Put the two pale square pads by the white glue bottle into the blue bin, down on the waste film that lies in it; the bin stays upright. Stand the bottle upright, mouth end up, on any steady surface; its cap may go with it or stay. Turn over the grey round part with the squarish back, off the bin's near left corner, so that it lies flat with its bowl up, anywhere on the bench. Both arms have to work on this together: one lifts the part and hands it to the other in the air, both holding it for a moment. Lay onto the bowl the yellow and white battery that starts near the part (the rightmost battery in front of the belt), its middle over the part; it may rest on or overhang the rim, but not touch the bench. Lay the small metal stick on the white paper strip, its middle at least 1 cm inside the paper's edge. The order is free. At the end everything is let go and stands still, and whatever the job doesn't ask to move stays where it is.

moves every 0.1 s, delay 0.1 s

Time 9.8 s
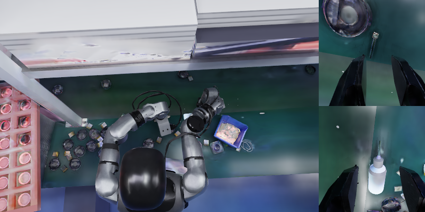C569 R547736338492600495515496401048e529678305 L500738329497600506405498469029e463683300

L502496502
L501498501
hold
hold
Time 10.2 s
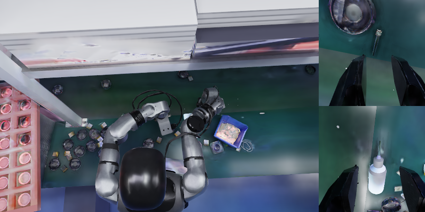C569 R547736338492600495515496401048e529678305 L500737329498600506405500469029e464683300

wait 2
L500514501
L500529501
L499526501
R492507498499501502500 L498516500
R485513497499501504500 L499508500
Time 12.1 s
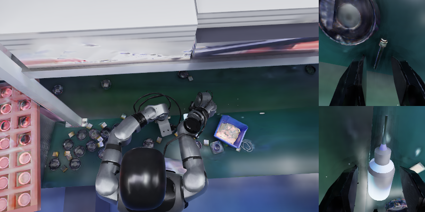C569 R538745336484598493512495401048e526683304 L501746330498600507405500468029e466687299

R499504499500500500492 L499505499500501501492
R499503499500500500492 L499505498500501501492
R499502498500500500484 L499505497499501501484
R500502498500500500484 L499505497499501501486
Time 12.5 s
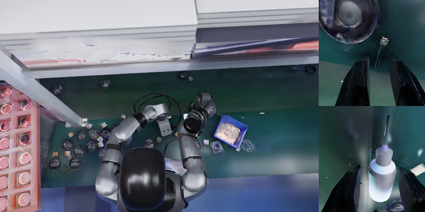C569 R538746336483598494512496401036e526683304 L501746331498600507405501469016e467687299

R500502498499500500484 L499505497499500501489
R500501500500500500484 L498505496499500501493
R500501500500500500492 L498505496499500501494
R500501499500500500492 L498505496499500501495
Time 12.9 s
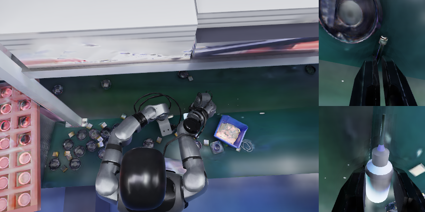C569 R538746336484598494513496401029e526683304 L501746331498600508405501468006e467687299

R500501500500500500492 L498505497499501501495
L498505497
L498505497
L498505496
L498505497
L498505497
L498505497
L498505496
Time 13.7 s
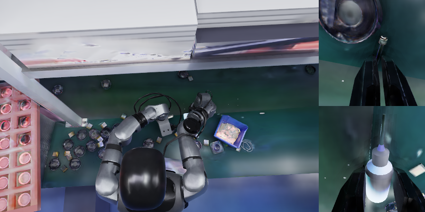C569 R538746336484598494513496401029e526684304 L501746331498600508405501469006e467687299

L498505497
L498505497
L498505497
L498505497
L498505497
L498505497
L498505497
R502487506504497498490 L499503497
R503473512508493496490 L499501497
R504471511508492495490 L499501498
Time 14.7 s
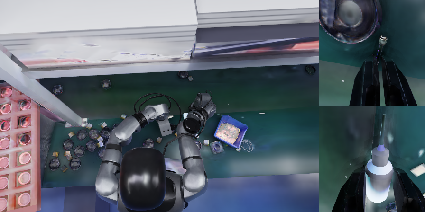C569 R538745337484599496514498401029e526683304 L501746331498600508405501469005e467687299

R504478516511489496490 L499499498
R504486520513486498490 L499498498
R503489525516484499490 L494484493496497505495
R501490525516483499490 L491471489493495508495
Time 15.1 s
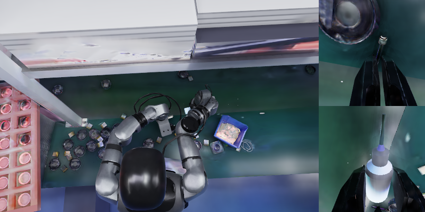C569 R539739343487599508526511404029e525681304 L500746330496600507405498469005e467686299

R499491519512487499490 L495471491494495506495
R498491519513487498490 L493479488492494508495
R498491520515486498490 L489485485490492511495
R499491521517484497490 L486487482489490514495
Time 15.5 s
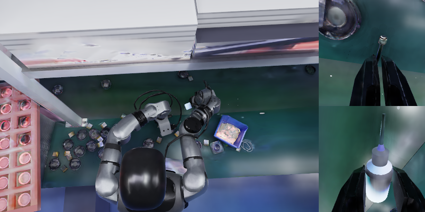C569 R539738350485596523544528414029e529683304 L495738326482598496409482463005e467682300

R498490522518483496490 L486488481489489514495e512483499
R497489521519483495490 L484490479489488515495
R497489520519484494490 L482493476488486515495
R497488518519485493490 L481496472488483514495
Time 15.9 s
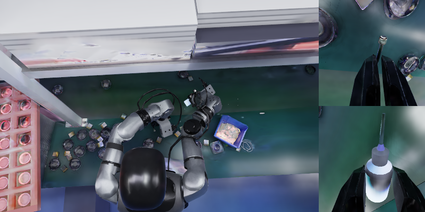C569 R538738356482590539561542432029e530688302 L490734319466592481419461456005e470677300

R497487518520485492490 L482495470490482514495
R498486518521486492490 L484495466493480511495
R497485518521486491490 L485496464497478508495
R496484517521487491490 L489498463502477503495
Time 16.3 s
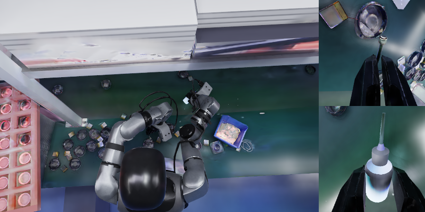C569 R536738360480583552573548451029e530694300 L485733309460585466434448446005e470672300

R496483517522487490490 L494500463505478500496e487473498
R496482516523488490490 L498501466508479496496e487475497
R495481516523488489490 L499503467510480495496
R494481515523489489490 L501504470512482493496
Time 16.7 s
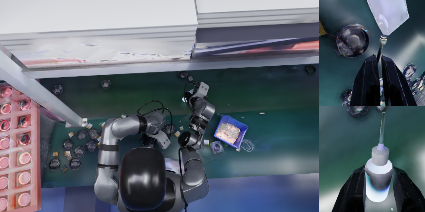C569 R534737363477571566585548478029e530703294 L483734296473590465451456425005e464663299

R495480514523489489490 L504502473514485492496
R494480513524489489490 L505502476515486491496
R494480512524489488490 L505503477515486491496
R495480511523491489490 L504510479513488492496
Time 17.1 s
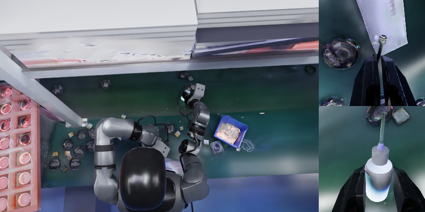C569 R532737365475560576591541498029e531709289 L485736289487597477460474412005e460663299

R496481511520493491490 L502513483510491494496e494525505
R498482510517495492490 L502514488508493495496e497524504
R500484508512497494490 L502509492505496497496
R499486506514496493490 L502503496503499498496
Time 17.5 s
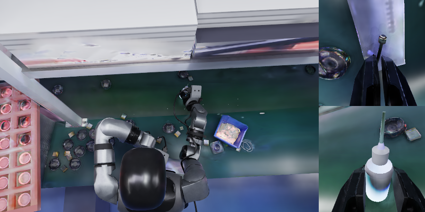C569 R529735367471547583594532514029e532712285 L486741284497599488469488406005e457670301

R498487506518494491490 L501500497
R497487507522492488490 L500499497
R496487508523491488490 L500499497
R498489508520493489490 L500499497
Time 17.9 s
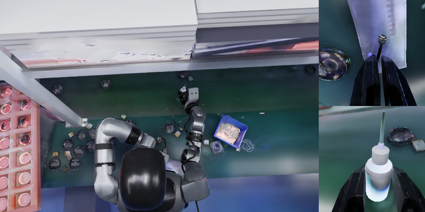C569 R526735367466535587594520528029e533714282 L486741284498600491469491405005e458671301

R500492506517495492490 L500499498
R501494505514497493490
R502495505513497494490
R503493505510499496490
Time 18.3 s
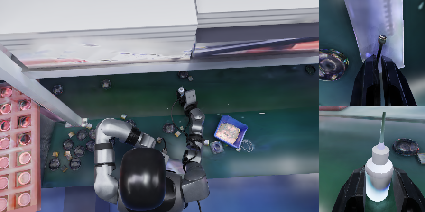C569 R525736368461525589592506538029e534714281 L486741283498599490469490405005e457671301

R504489505507500498490
R504486506505502499490
R505486506505502499490
R505486506504502499490
